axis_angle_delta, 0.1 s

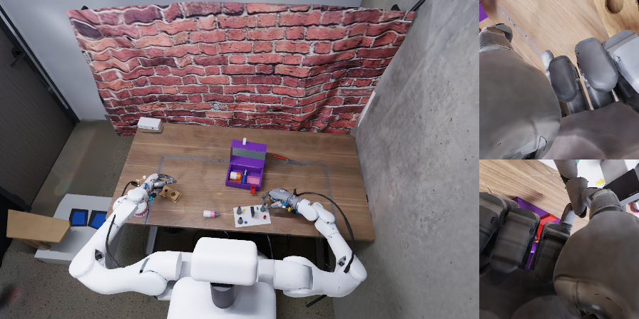R 446 -148 79, -15 48 -87, -95 -30 0, 12, tips -56 -153 231, -54 -173 231, -28 -144 134, -8 -148 132, 10 -153 129. L 508 349 149, 19 -82 -54, 55 54 -64, 43, tips -71 139 220, -70 192 220, -32 146 135, -10 144 129, 6 152 117. Camera -191 -40 1440, 56 3 -83, 8 -100 2

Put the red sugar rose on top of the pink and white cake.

right position: 0.0 0.0 0.0; rotation: 0.55 -0.82 -0.17 0.1; gripper: 0.0; thumb: 0.0 0.0 0.0; index: 0.0 0.0 0.0
left position: 0.6 3.5 -0.5; rotation: 0.90 -0.24 -0.38 9.7; gripper: 4.6; thumb: 0.0 0.0 0.0; index: 0.0 0.0 0.0; middle: 0.0 0.0 0.0
